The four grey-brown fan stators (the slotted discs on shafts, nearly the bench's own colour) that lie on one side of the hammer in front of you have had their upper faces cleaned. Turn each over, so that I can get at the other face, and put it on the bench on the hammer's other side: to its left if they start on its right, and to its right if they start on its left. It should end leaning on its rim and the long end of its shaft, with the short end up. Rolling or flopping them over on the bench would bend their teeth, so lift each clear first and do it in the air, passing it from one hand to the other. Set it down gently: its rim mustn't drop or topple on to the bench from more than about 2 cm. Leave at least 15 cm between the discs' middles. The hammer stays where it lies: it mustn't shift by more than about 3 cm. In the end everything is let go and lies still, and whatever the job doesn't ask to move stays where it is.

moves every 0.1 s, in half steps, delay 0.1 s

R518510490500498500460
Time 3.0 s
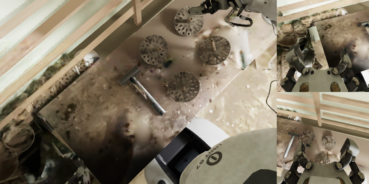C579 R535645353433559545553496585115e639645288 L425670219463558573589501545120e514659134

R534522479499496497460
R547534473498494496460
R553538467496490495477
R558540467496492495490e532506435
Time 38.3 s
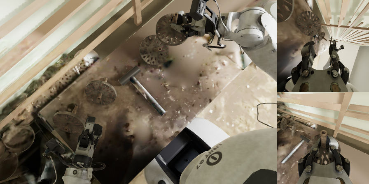C579 R514661338407529524528509596017e626664269 L453666259513533593504406533045e498662143

R440460440478496513490 L539488521510502499500
R460462462489496510490 L525494513
R462468463487496511490e482506506 L527494514507500497500
R453472457478498510490 L535490519509500496500
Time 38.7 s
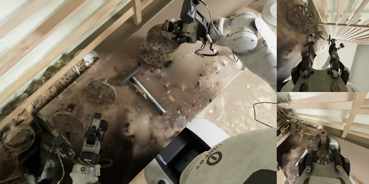C579 R507659331406529520527522594017e622665268 L458664261513528595504404528045e502663144

R450470451478496510490 L539490521508502498500
R450468451474496512490 L538490523510500499500
R447472449467496515490 L540488527513500498500e541506518
R464474464481496512490 L530494516508502498500
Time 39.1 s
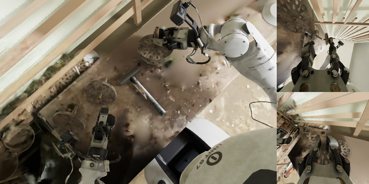C579 R497658321405528512524543587017e616668268 L465662266514521597504402521045e507664146

R470478472479496511490 L524494515509500496500
R463480468469498512490 L528492519511500497500
R457478460464496513490 L533494523512500496500
R463478465463496515490 L527496521514500497500
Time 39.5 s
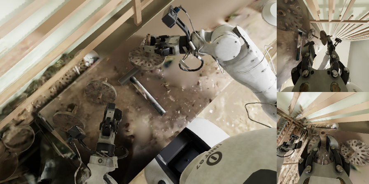C579 R490658314403525504519565574017e609670265 L471659271514511598502401511045e513665149

R468480471463496515490 L524498519511500497500
R472482473462496512490 L522500518509500496500
R476480478462496512490 L520498517508500498500
R476478481463496515490 L518500516507500497500
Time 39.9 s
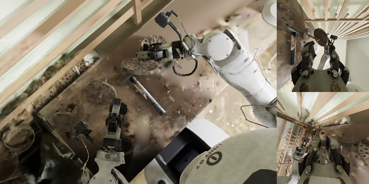C579 R485659309402520496515582555017e603672262 L474658274514505599501400505045e516665150

R479480485463498515490 L517500515507502497500
R482482487462498512490 L515500514505502499500
R483480485462498512490 L513498517
R483478485464498513490 L513498517503500499500
